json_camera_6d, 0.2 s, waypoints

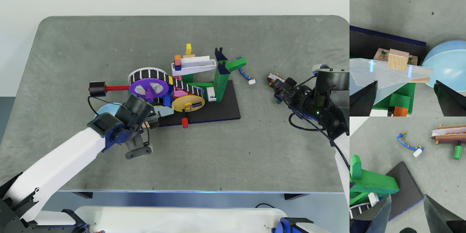R 296 -61 705, -15 -30 94, 79 54 30, 37. L -119 14 793, 3 -8 100, -95 30 5, 69. Camera 851, -1 -43 -90
{"right": {"position": [0.296, -0.061, 0.705], "rotation": [0.600, -0.786, -0.150, 0.785, 0.543, 0.297], "gripper": 0.037}, "left": {"position": [-0.119, 0.014, 0.793], "rotation": [0.306, 0.950, 0.067, -0.952, 0.303, 0.051], "gripper": 0.069}}

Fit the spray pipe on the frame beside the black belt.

{"right": {"position": [0.297, -0.080, 0.730], "rotation": [0.674, -0.735, -0.076, 0.728, 0.644, 0.235], "gripper": 0.037}, "left": {"position": [-0.128, 0.017, 0.778], "rotation": [0.436, 0.899, 0.033, -0.897, 0.432, 0.091], "gripper": 0.070}}
